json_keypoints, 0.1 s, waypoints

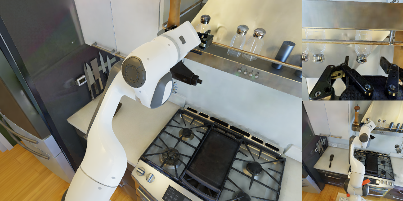R 576 27 879, 100 0 -9, 0 100 0, 75. Camera -29 -202 1164, 59 40 -70, 57 -82 0
{"arm": {"points": [456.3, 27.4, 889.0, 575.8, -20.5, 878.8, 575.9, 74.9, 878.5]}}

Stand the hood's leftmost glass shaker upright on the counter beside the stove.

{"arm": {"points": [469.1, 27.9, 887.6, 588.8, -19.2, 877.1, 588.5, 75.8, 876.9]}}
